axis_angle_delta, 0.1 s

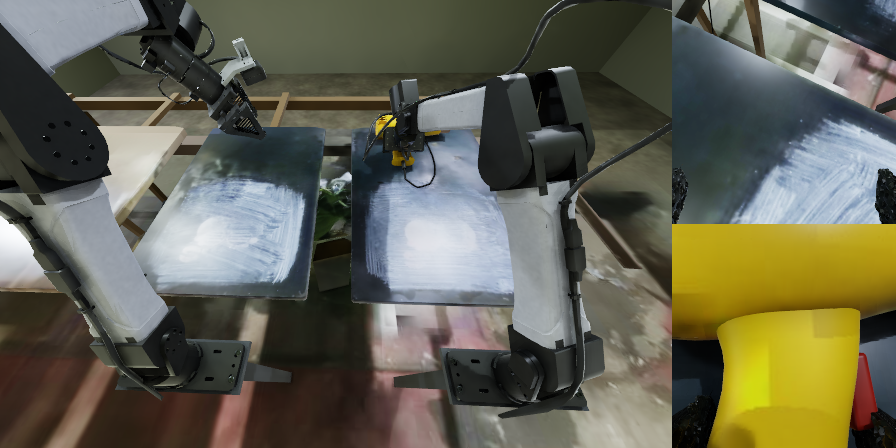R 604 -176 21, 67 -18 -72, -12 -98 13, 69. L 444 204 186, 22 -53 -82, -91 -42 2, 93. Camera -19 4 453, 58 3 -81, 3 -100 -2

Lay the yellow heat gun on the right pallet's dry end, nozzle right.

right position: 0.0 0.3 0.2; rotation: 0.53 -0.17 0.83 0.8; gripper: 9.4
left position: 0.0 0.0 0.0; gripper: 9.4
